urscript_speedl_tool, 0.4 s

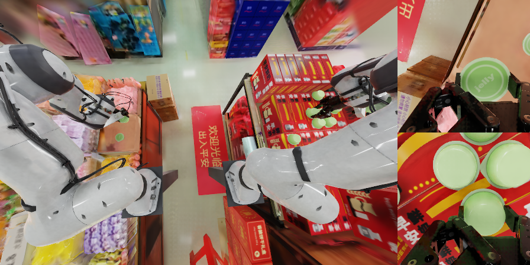R 774 668 318, 0 100 -1, -42 -1 -91, 61. L -530 882 335, 11 99 1, -85 10 -51, 68. Camera 1094, 5 97 26, 100 -5 0

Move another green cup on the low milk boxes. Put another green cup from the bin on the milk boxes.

speedl(in_tool([0.000, 0.001, 0.030, 0.00, 0.00, 0.00]), a=5) # right
rq_move(193) # right
speedl(in_tool([0.058, -0.122, -0.036, 0.28, 0.16, -0.26]), a=5) # left
rq_move(172) # left
